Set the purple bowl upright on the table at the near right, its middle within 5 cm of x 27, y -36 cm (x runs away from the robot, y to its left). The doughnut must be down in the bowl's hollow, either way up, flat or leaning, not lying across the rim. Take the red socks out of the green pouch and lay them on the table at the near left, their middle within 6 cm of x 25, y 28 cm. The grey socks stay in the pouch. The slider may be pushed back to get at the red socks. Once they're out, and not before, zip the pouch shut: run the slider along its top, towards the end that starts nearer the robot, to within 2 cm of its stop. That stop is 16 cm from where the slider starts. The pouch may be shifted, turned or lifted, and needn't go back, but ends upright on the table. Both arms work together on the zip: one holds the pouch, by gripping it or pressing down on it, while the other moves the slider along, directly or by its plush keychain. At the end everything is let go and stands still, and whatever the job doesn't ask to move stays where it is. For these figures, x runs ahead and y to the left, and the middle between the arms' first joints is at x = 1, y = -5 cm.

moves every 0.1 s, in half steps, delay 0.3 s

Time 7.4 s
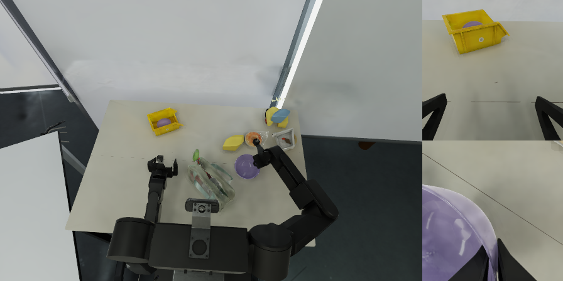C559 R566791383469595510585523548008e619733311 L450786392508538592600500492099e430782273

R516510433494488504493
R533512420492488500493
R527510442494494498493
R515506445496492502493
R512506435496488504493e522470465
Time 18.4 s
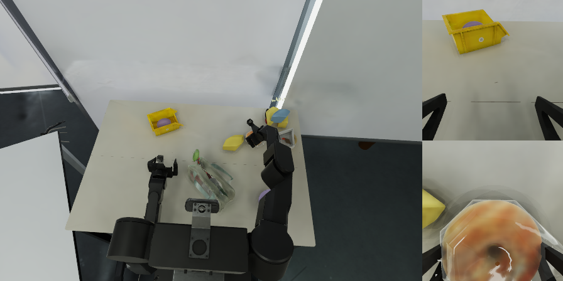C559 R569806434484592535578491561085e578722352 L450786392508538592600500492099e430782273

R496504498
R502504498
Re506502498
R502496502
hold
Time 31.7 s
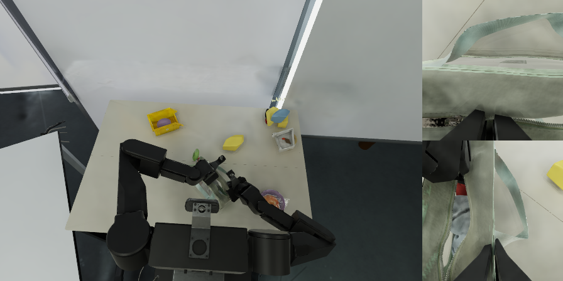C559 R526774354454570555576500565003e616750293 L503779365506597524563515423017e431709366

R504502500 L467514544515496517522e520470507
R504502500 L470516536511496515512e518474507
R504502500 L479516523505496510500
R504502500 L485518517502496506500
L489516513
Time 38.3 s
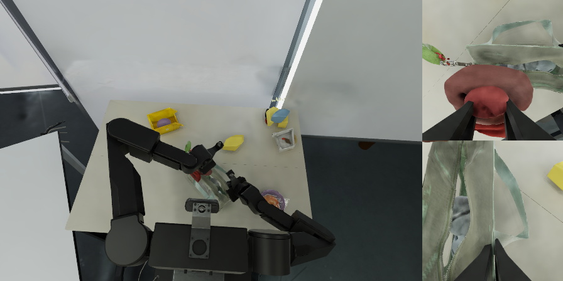C559 R525774354453569555576500565003e616750293 L496744363501597524564518425028e427676365

L452484473506506502490
L446498471504506498490
L426506464
L448502471
L454510475
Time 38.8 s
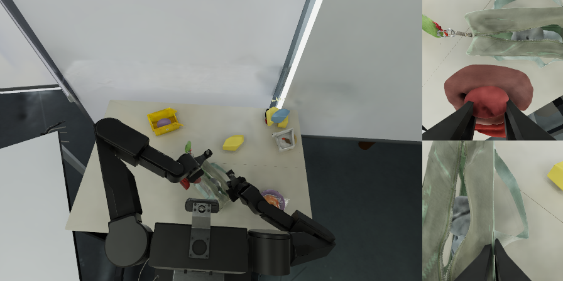C559 R525774354453570555576500565003e616750293 L483745355501597525563518425028e418673362

L449522481
L428534474
L450522477
L457522481
L455528485
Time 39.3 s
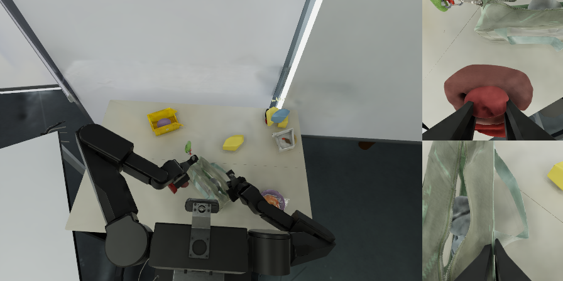C559 R525774354453570555576500565003e616750293 L467752351501597526564520426028e404675356

L431540478
L455524481e440538464
L457522485e437544458
L457534485
L435538492
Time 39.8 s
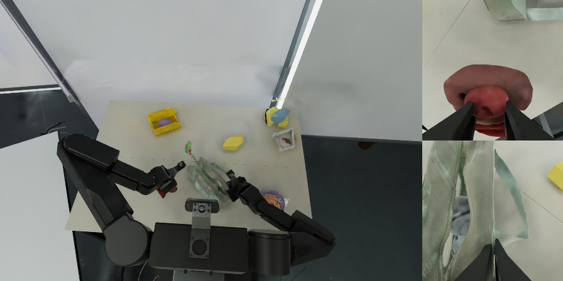C559 R525774354453569555576500565003e616750293 L456759350499596526562521425028e393679348

L454524499e445532445
L454524499e442538437
L452532497
L434536502504492500490
L452524503502494502490
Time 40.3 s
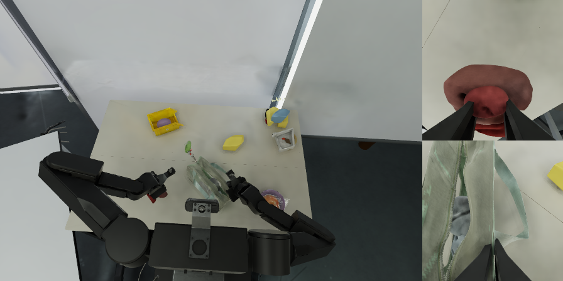C559 R525774354453569555576500565003e616750293 L447768346502597524560518422027e379687336

L454526499e462524438
L452530501e457526424
L430538498502490500490
L450522507504494502490
L471520510504496502490
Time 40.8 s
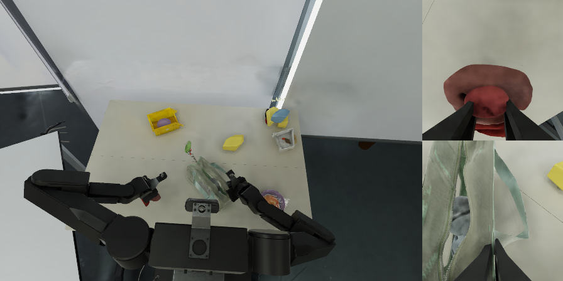C559 R525774354453569555576500565003e616750293 L435777344503597524561517423027e369692324

L480528503e493520482
L478532497e491522481
L478522505
L485508515506498502490
L491506513
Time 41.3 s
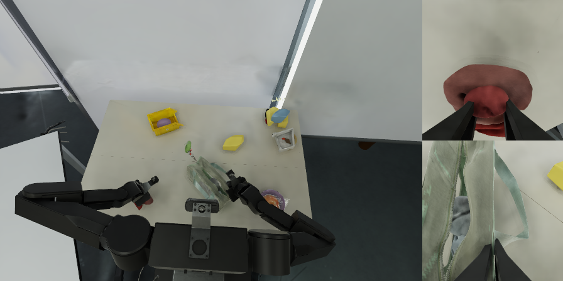C559 R525774354453569555576500565003e616750293 L427786342502597523562517424027e365695315

L498510504
L502508506
L502510506
L506510508e502514500
L508508507e500514500
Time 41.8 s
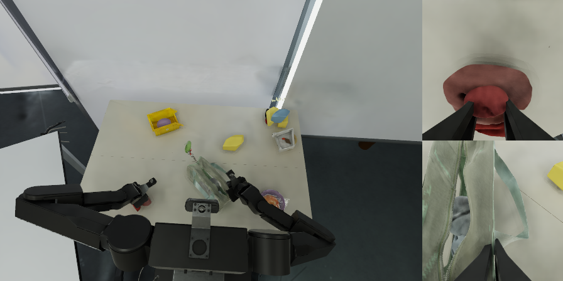C559 R525774354453569555576500565003e616750293 L424789343500597525563519425027e365698314

L509500509504500498536
L509496511504502498536
L509496509502502498525
L509494509502502498506
L509492509
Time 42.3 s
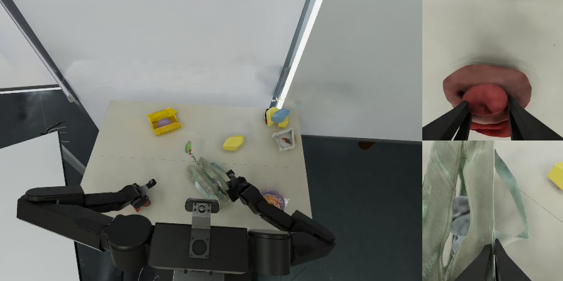C559 R525774354453569555576500565003e616750293 L424792343500597525564519425056e365699314

L509492509
L509492509
L506494508
L506496506
L504496504
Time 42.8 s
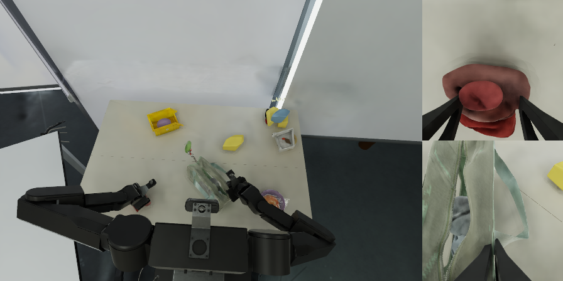C559 R525774354453569555576500565003e616750293 L424792343500597525563519425061e365700314

L502496504
L500496502
L500496502
L500496502
hold
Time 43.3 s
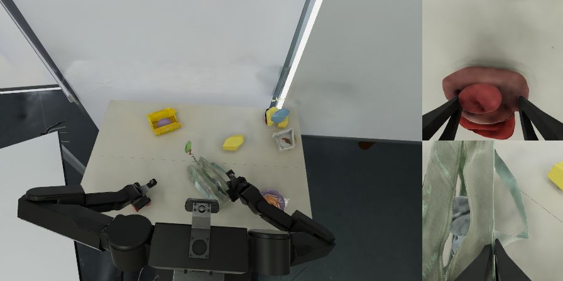C559 R525774354453569555576500565003e616750293 L425792344501597525563519425061e365699314

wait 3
L500452496
L501406490
L532396526507504490500
L559422550505508484500
L566452564505510486506
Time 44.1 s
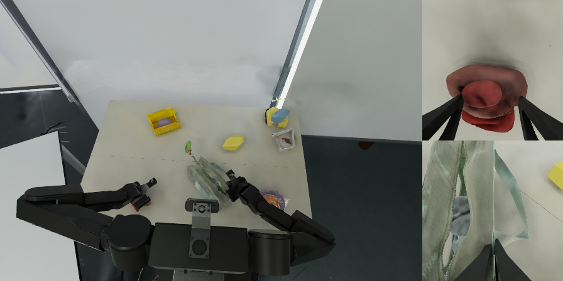C559 R525774354453569555576500565003e616750293 L425784344500597524563519425061e365697314

L560468564507510488506
L544482559504506492500
L525492545
L529488548502502494500e514516527
L537488550500504492500e516516529
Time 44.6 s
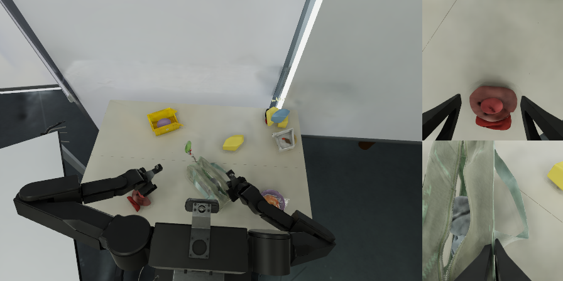C559 R525774354453569555576500565003e616750293 L438770355514596526560512421067e365693316

L544488561501502490500
L530502532498502494500
L527494542502502496507
L535486552502504492507
L548480567503504490500
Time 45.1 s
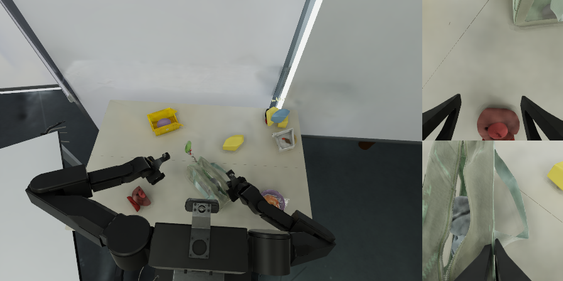C559 R525774354453569555576500565003e616750293 L448766366522594526558509419067e370695325

L529488548504500494500
L527488546502502494500
L535486550500504492500
L546478569505502490500
L531486550504500494500e524514527
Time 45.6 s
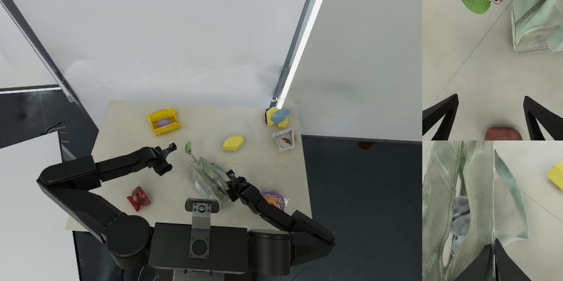C559 R525774354453569555576500565003e616750293 L456763375529592524555505416073e375696332

L527490546500502494506e522516525
L537492550499502490506
L545498555497502490500
L532500538498502494500
L526520538500498498500
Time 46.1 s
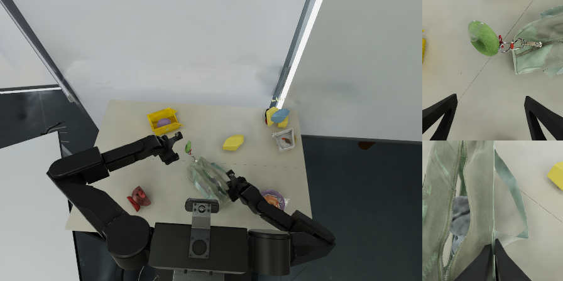C559 R525774354453569555576500565003e616750293 L466756388538589527552504415078e380697339

L528534534500500498500
L534542530498502498500
L525542522
L509542513
L506542506496498500495
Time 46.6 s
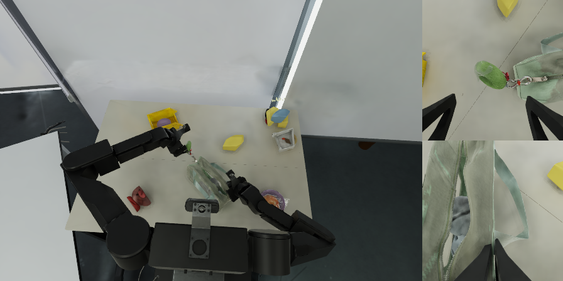C559 R525774354453569555576500565003e616750293 L476756397544586526549502413078e387699346

L506544502496500500495
L506546500496500502492
L506542500496500504492
L506540498496500504494
L504540498
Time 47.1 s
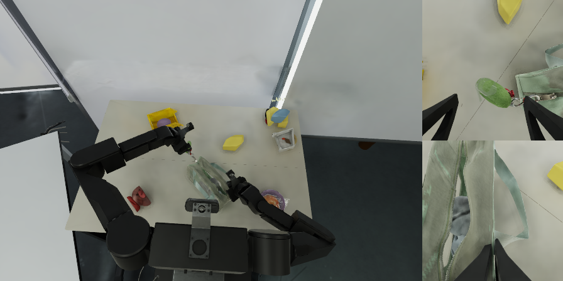C559 R525774354453569555576500565003e616750293 L479760400545585527550501413071e391701349

L504542496
L502538496
L502532496496498502495e506524500
L500526494496498502495e504522500
L502524492494500500492
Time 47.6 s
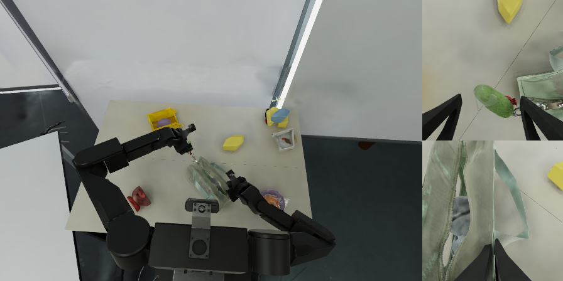C559 R525774354453569555576500565003e616750293 L480764401544586527549501413065e393703350

L500518496496500500492
L500518500498498500492
L502516496498500502492
L502510496498502502492
L500504500500500500492
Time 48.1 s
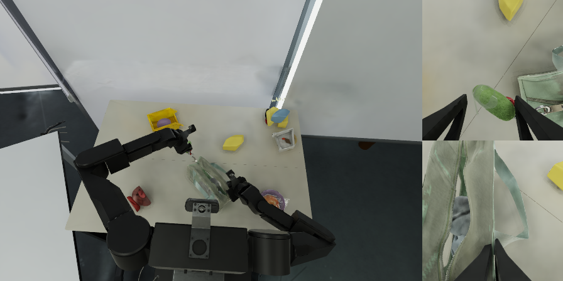C559 R525774354453569555576500565003e616750293 L480766400544586526550501413050e394705350

L496502502500498500492
L496502498500500500492
L498502498500500500492
L498502498500500500492
L498502498498500500492
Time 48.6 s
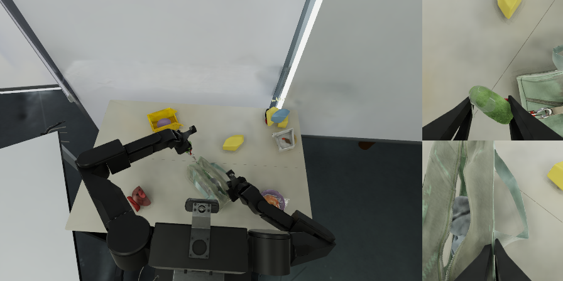C559 R525774355453569555576500565003e616750293 L481767400544586525550500413034e394706350

L498502498500500500492
L498500500500500500492
L500502498498500500492
L502500498500500500495
L500500500500500500495
